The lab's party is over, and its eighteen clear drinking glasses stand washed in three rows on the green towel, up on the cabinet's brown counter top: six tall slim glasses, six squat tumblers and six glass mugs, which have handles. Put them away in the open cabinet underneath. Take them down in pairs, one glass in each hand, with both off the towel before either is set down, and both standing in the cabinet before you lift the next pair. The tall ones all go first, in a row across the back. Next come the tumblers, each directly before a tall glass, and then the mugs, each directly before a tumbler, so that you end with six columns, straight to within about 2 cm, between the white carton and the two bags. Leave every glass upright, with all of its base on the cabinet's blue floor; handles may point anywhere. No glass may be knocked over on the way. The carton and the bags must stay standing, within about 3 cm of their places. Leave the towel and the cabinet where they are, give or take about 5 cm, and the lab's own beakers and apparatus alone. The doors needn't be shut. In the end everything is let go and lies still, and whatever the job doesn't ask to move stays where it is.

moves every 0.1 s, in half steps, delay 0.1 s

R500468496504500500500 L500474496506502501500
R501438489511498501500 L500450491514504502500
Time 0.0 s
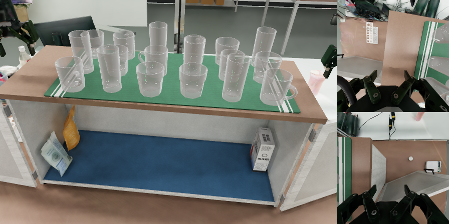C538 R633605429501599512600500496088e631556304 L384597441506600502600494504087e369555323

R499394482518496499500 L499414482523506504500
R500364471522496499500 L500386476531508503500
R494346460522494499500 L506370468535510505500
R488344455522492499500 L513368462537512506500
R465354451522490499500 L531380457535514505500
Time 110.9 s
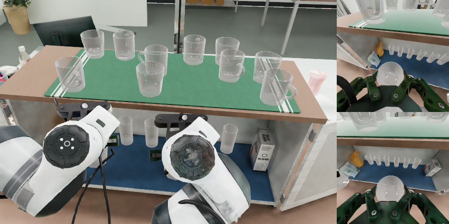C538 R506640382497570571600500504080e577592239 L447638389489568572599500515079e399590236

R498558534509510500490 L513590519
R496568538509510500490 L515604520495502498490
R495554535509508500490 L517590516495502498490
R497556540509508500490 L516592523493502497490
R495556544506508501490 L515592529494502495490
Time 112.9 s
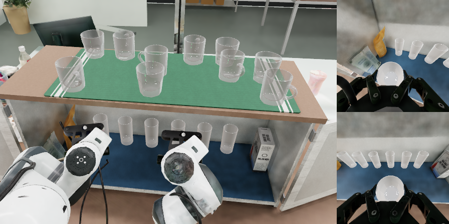C538 R511679414506568573600499492080e556607266 L428682423481567572597503523079e431586279

R474536591504500502490 L529528577493512490490
R473536589 L531524576493512490490
R473534582 L536520571495512491490
R472528566502500501490 L542510557496512489490
R472522556 L548504548496514489490
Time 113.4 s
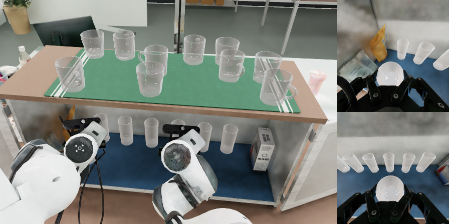C538 R512685429508568573600499491080e553612278 L422688437480568571597504524079e434585298

R470518546 L552502539496514489490
R471516540 L554500536496514489490
R473516534 L556496532498512490490
R474514532 L555492529499512488490
R476512529 L556490528499512488490
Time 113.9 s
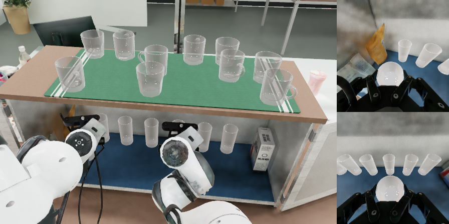C538 R512687435508567574600498491080e552615284 L420690442480568570597504523079e434586306

R476512529 L556490528498514490490
R476510529 L556490528498514490490
R475510526 L556488528499512488490
R475508521 L558486522501512489490
R475506517 L561484517501512489490
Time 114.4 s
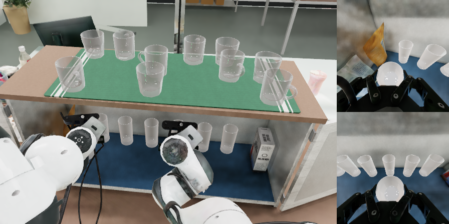C538 R512688438508567574600498490080e552617287 L418692446480569570597505523079e434587310

R476506513 L560482512501514489490
R477504512 L561482510500514491490
R480504511 L559482510500512491490
R488504508 L559482510498512490490
R494502504 L551484508498510490490
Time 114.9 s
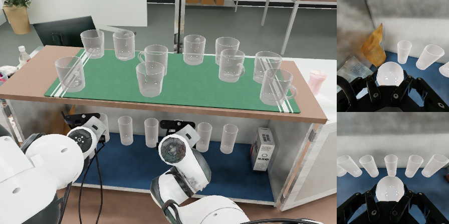C538 R510689440507567574600499492080e551618289 L420692447482568571598504521079e434586311

L535488505498506490490
L517492501498504495490
L504498500
hold
L497506497
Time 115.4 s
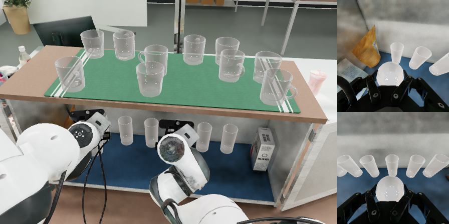C538 R509690440507567574600499492080e551618290 L426689448488570571598499517079e430582313

L497506497
L497504497
L494502499
L494502499
L494502499
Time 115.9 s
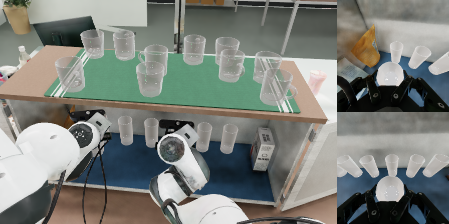C538 R509690440507567574600500491080e551618290 L427690448488570570599499517079e430582313

L496502500
hold
hold
hold
R503498499
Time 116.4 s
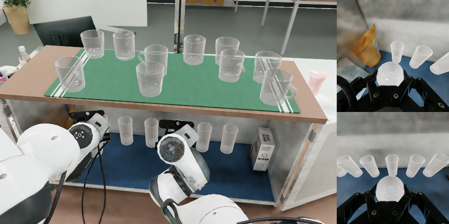C538 R509690440507567574600500491080e551618290 L426690448487570570598500517079e431583313

R504498500 L502496501
R504498500 L502496501
R504498500 L502496501
L499496502
L499496502
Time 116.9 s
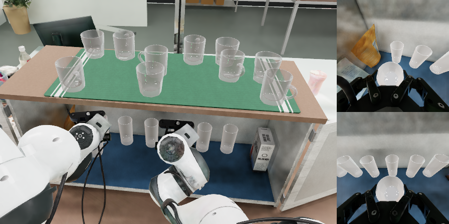C538 R509689440507567574600500491080e551618290 L426690448487570571599501517079e431583313

hold
hold
hold
hold
hold
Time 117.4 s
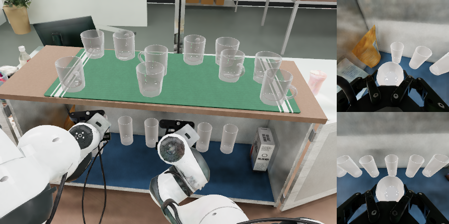C538 R509689440507567574600499491080e551618290 L426690448487569571598500517079e431583313

R501510516 L496510514
R504518530 L494518528
R504530544 L492530541
R501540551 L495538548
R494544552 L497538549
R486536544 L502528538
R482534536 L506526529
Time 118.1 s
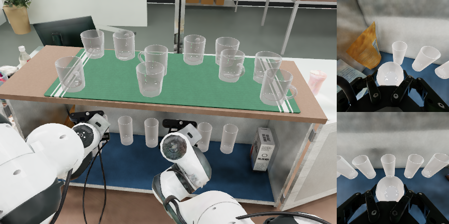C538 R513693444509568573599499489080e552620293 L423694453486570570598501519079e432586318

R479530528 L512522521
R478530525 L514522517
R480530524 L512522517
R482526525 L510518516
R482526525502498505490 L509518515
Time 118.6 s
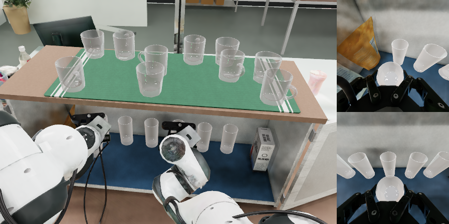C538 R512697446509568573599497490080e551623296 L423698454485569570598502519079e433590322

R482526525504498506490 L510518516
R480524524504498506490 L510516516
R481520522505496504490 L511512514
R481516522505496504490 L511506514
R481514522504496506490 L512502512
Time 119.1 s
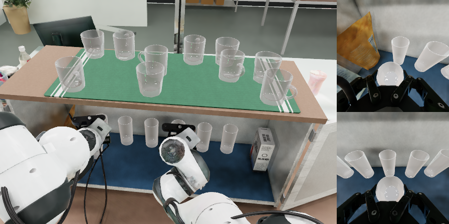C538 R512699446510568573599497489080e551624297 L423701455485569570598502519079e434591323

R481512522502496505490 L510502511
R482510520502496505490 L510500511
R485510519 L508502510
R489508515 L506500507
R492504507 L504498502
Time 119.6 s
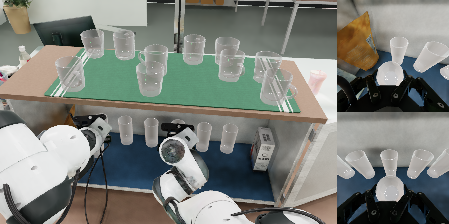C538 R511700448508568573600499490080e552625299 L424701457486569571598501518079e434592325

R496500500 L504498495
R497498497 L503498493
R501498494 L503498493
R502498495 L503498493
R504498495 L501498494
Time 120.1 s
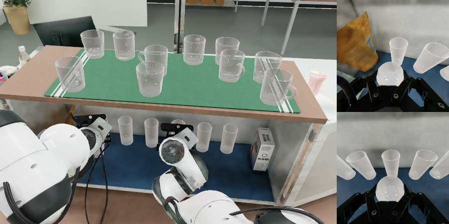C538 R510701449507567574600500491080e552627300 L424701457487569571598501518079e433592326

R504498495 L501498494
R504498495 L498498495
R504498495 L495500496
R504498495 L494502495
R504498495 L494502495
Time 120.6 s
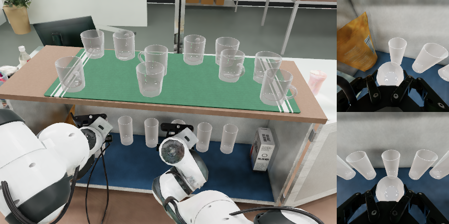C538 R510701449507567574600500491080e552627300 L425701457488569571598500517079e433591326

R504498495 L495502496
R504498495
R504498495
R503498497
R503498497
R503498497
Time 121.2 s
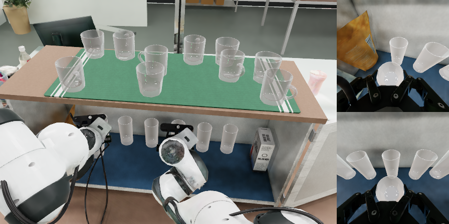C538 R510701449507567574600500491080e552627300 L424701457487570571598500518079e433591326

R503498499
hold
hold
hold
hold
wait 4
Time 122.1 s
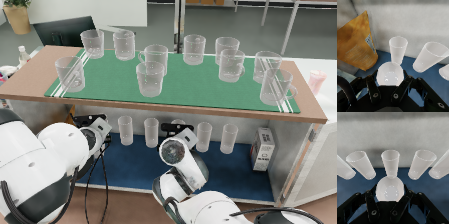C538 R510701449507567574600500491080e552626300 L424701456487570571598500518079e433591325

hold
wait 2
R500502500500502500514 L499498502500500500514
R500502500500500500508 L499498502500500500508
R500500500500500500508 L499498502500500500508
R500500500500500500506 L499498502500500500507
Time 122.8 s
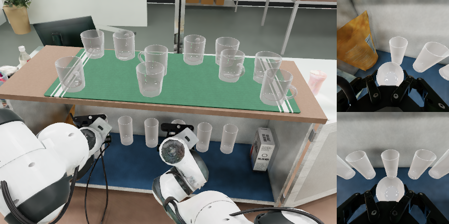C538 R510700449507567573600500491085e552626300 L424701456487570571598500518084e433591325

hold
R501508498 L501506498
R501508498 L499506497
R501508498 L499506497
R501508498 L499506497
R501508498 L499506497
R501506498 L501506498
R500490487 L504494486
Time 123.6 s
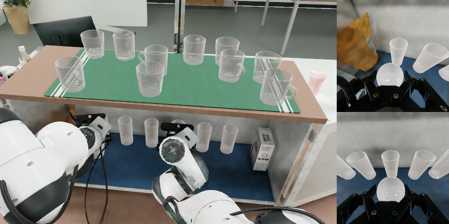C538 R510700449507568573600500491088e552626299 L424701457487570571598500518087e432590325

R498474475 L506480477
R496450450 L508458459
R497426430 L510440445
R502422413 L517436433501500498500
R511428404 L525442426
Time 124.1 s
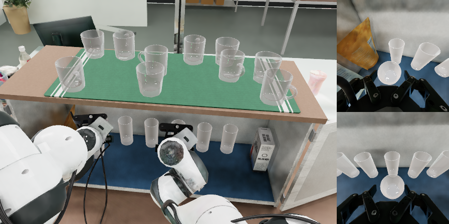C538 R508695443506567574600500492088e551623293 L426696452487569571599502516087e433588319

R518440403 L528452425500502496500
R521458426 L519466445
R522462429 L522470446501500494500
R522460429 L527470446501502494500
R521456421 L536468441502504496500
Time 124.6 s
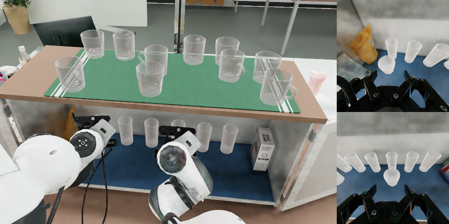C538 R509686429506567574600500491088e552615279 L432690441490570571599502512087e432582306

R517462433 L531472451
R517460429 L535472448502502496500
R519456425 L536470446502502495500
R520450419 L540466441502504495500
R516458432 L531470452502502495500
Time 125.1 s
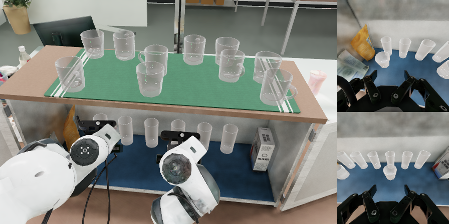C538 R511679414507567574600499492088e556609265 L441685430494570571600502506087e430580294

R517454433 L534470450501502494500
R519448434 L537470449501504494500
R523438431 L542468442501504494500
R519448443 L535472452501502494500
R523442445 L537470449502502495500
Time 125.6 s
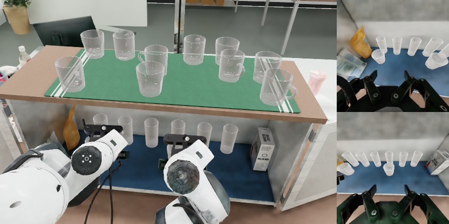C538 R513671401506568573600500492088e562605252 L449681419498570571600502500087e426578282

R526436448 L539468448502502495500
R530424448 L544462443502504495500
R524436456 L533466456502502495500
R526432461 L533460458505502494500
R528428467 L534454459505502494500
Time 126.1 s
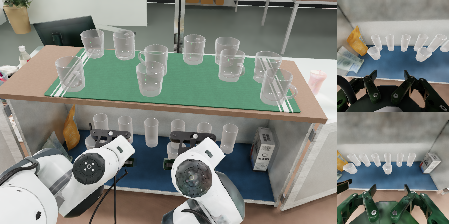C538 R517661393506568573600500492088e568601243 L456678409502571570600502495087e421577273

R532416468 L539448454505502494500
R527430475 L532454464506500496500
R532410477 L540434457506502496500
R541390482498500499500 L547414451509502495500
R552364487 L554384450509504495500
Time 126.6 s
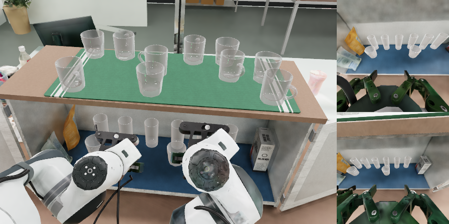C538 R523646387507568573600501490088e576597236 L464671399507572569599501489087e414575263

R556350488 L557362451511504496500
R557350491 L553346465510504498500
R556352493 L548338478511504501500
R553352494 L537334491511502501500
R551348495 L531332499511502501500
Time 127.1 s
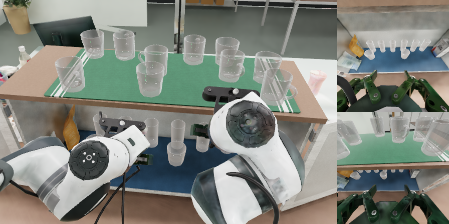C538 R535620384506568573600501490088e584591232 L473650390511572568599499486087e403576252

R548344500499498497500 L528332502510502502500
R550342505 L526332501508502502500
R557348524 L527334499508502502500
R565354541499496497500 L528334497508502502500
R564382558 L527350495508502502500
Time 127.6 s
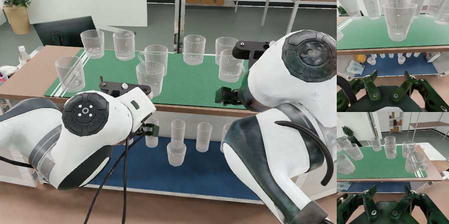C538 R546596384506569572600501491088e590586232 L476626390512571569599499484087e398575249

R560406571 L523366493506502501500
R556424579 L520380494505500502500
R540440562502500495500 L517408497505500502500
R538446566504498495500 L518410504505502502500
R539450573507498494500 L519406511505502502500
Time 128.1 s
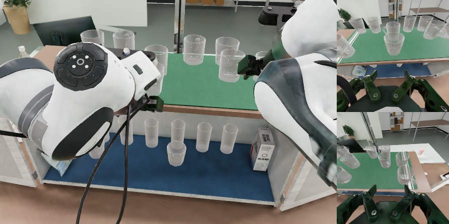C538 R558583394503572570600502494088e592576241 L479604389513571569599499483087e397574251

R548452583509498495500 L520396514505504502500
R540456576509498495500 L521410512
R540460580508498497500 L523414522503506499500
R541462584508498497500 L523418532503508499500
R540462586509498495500 L522418539500510500500
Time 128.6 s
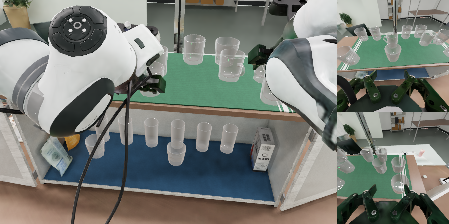C538 R565582404502572570600502495088e593571248 L481591390513570571598500483087e398573253

R536462580509498495500 L523424537500510500500
R528464572509498495500 L523440537500510500500
R521464565509498495500 L521456536500510500500
R516464556509500495500 L518468532502510501500
R512462550509500495500 L518472528503510499500
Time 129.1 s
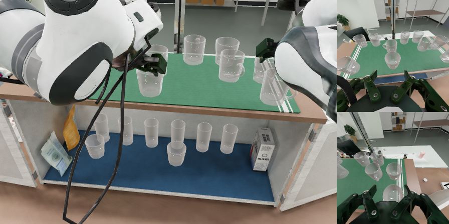C538 R573582415500572570600502497088e596566256 L481583397516570569598500478087e399568260

R511462544509500495500 L520472524504508500500
R510462542509500495500 L523470522505508498500
R510462542509500495500 L523468522507508499500
R510462542510500493500 L523468522507508499500
R510462542510500493500 L522468523507508499500
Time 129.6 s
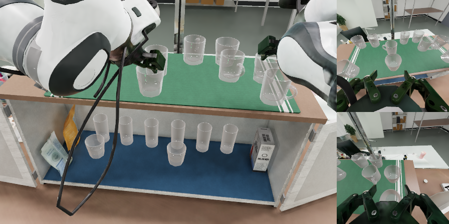C538 R575583419500572569600502498088e597564260 L481583401517572568597500475087e398565264

R508462536509502495500 L524470520507506499500
R504460530509502495500 L524470515506506496500
R501460527509502495500 L525472512506504496500
R500460524510502493500 L524472509507504499500
R501462522510502493500 L523472506507504499500
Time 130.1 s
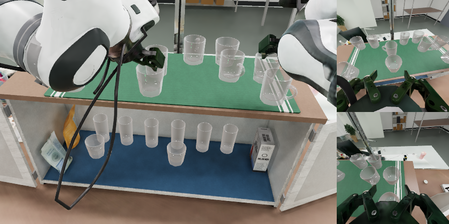C538 R576583422500572569600502498088e597563262 L481582403518572567597500474087e398565266

R503462523509502495500 L523472506507504499500
R502468519508502497500 L519476506505504498500
R500478513 L513484506
R499490506 L505492504
hold
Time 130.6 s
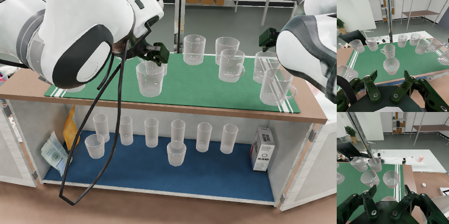C538 R577578424502569572600499498088e596563264 L484579403520570569596500472087e399565266

hold
hold
hold
hold
hold
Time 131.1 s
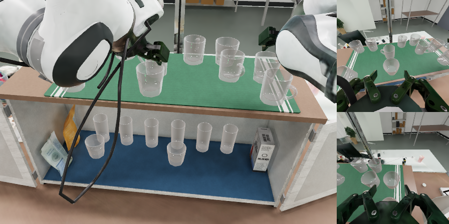C538 R576578425502569572600500498088e597563265 L484579404520570569596500472087e399564268

R500518513 L504518515
R499536530 L508536530
R500554548 L511554549
R503564556 L508564559
R506552545 L504552548
R507544538 L504544539
R507534532 L503536532
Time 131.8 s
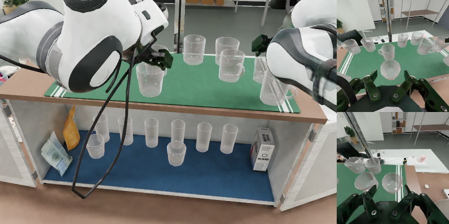C538 R575586432501569572600500498088e597562270 L486587412521570569596500471087e402563272

R506532529 L505534528
R506524520 L502526521
R505522518 L500524520
R506520516 L499522517
R506520516 L499522517
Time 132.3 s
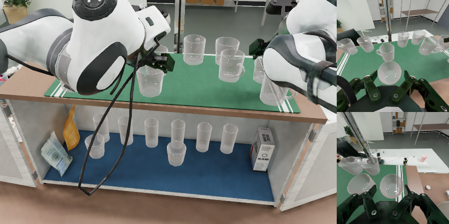C538 R575590437501569572600500498088e597561274 L488591416521570569596500470087e403563276

R508520517 L499522517
R508516512 L498520514
R508516512 L498518514
R507516514 L499520513
R508516512 L499518513
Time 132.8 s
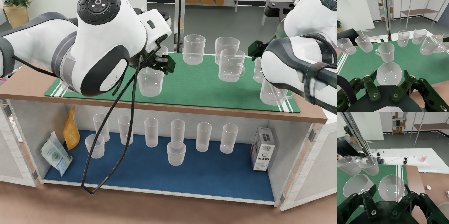C538 R576593439501569572600500498088e598560276 L488593418521570569595501470087e404563278

R507512510 L498516510
R506508507 L497512507
R505506504 L496510505
R505504502 L497508503
R505504502 L497508503
R505504502 L497508503
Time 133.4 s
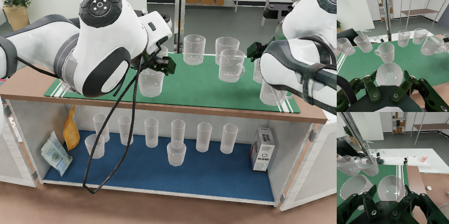C538 R576594440501569572600500498088e598560277 L488595419521570569596501470087e405563279

R504504502 L497506503
R502504501 L497504501
hold
hold
hold
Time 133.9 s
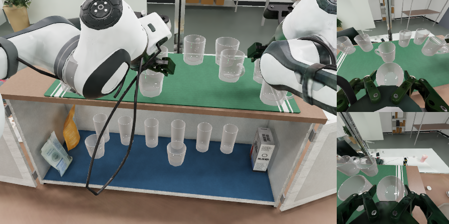C538 R576594440502569572600500498088e598560278 L488595420520570569596500472087e405563279

hold
R502500501500500500460 L498500499500500500460
R500500500500500500460 L498500499500500500460
R500500500500500500460 L498500499500500500460
R501500498500500500460 L498500499500500500460
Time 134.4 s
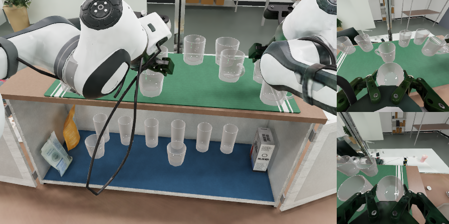C538 R576594440502569572600500498079e598560278 L488595420520570569596500472080e405563279

R501500498500500500460 L498500499500500500460
R501500498500500500460 L498500499500500500460
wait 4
R499476497 L500484496
R500450496 L499468493
R500408491 L502444481
R498368486 L504422467500498500490
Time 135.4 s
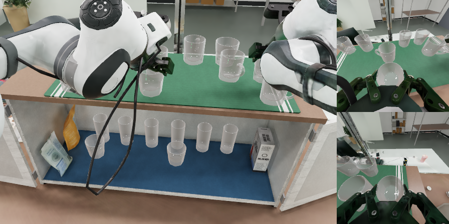C538 R576593441502569572600500497079e598560278 L488595420520569569596499472080e404563279

R492358474 L510420450
R486364463 L514426436501496503490
R483378455 L515436430503494503490
R485412460 L508452444503494503490
R479428444 L504462443505492504490
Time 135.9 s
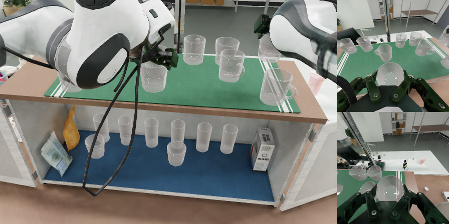C538 R575573437501569572600501498079e599560277 L491586411522570568596498472080e402562276

R473440428 L502470437505492504490
R468442411 L505474427505490504490
R475450420 L501476439504492502490
R472462412 L501484439505492502490
R468474406 L500492436504492502490
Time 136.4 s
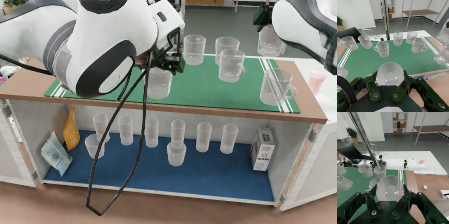C538 R571566429501570572600500499079e599560273 L493584402520570568596498474080e402564270

R463484397 L501502430504492502490
R470490412 L496502441504492502490
R470496407 L495512443504492502490
R470500403 L494522447504492502490
R467502395 L495532443502492501490
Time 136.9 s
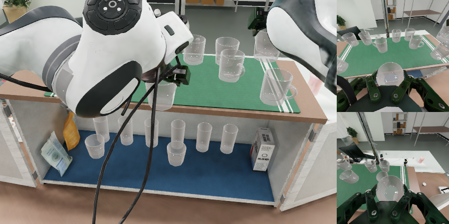C538 R563564415502569572600499498079e596564263 L496587391518570569597499476080e401568263

R474498409 L496524452502494501490
R473502406 L497532459
R472506403 L499542464
R466512396 L500554467
R475508411 L501542474
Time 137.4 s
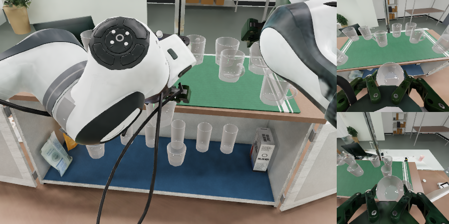C538 R557566402503570572600499498079e594569252 L496595384515570569598501478080e400571257

R475518411 L502544481504496495490
R474528413 L501548487504496495490
R470538407 L502556492504498495490
R477530421 L501544494
R479542426 L500544496
